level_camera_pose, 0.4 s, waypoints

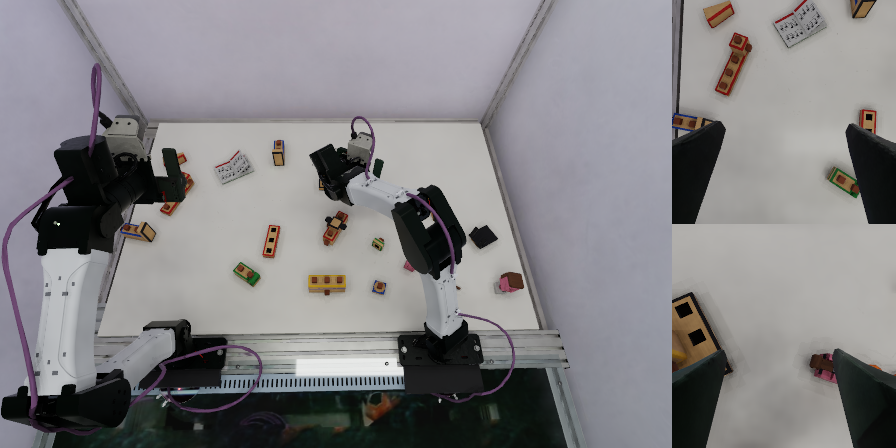R 96 830 615, 47 45 76, 87 -13 -47, 76. L -343 607 437, 2 50 87, 100 0 -3, 87. Camera 928, 2 88 48, 100 -2 0
R524707404547545576587487453076 L414652359502550587600500497087

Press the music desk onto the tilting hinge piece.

R539697399555532577582497443078
